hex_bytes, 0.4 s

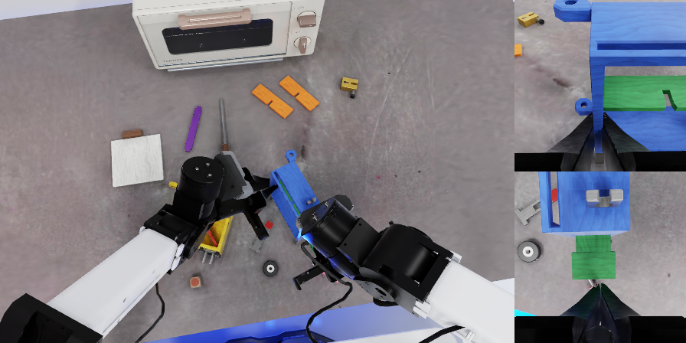R 123 650 97, -9 97 24, 89 -3 45, 0. L 28 691 225, 77 49 41, 47 0 -88, 6. Camera 764, 0 94 34, 100 0 0

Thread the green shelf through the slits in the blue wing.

7DB7FB8047FE8A8804FFF7FD7F77FC800800800FFF
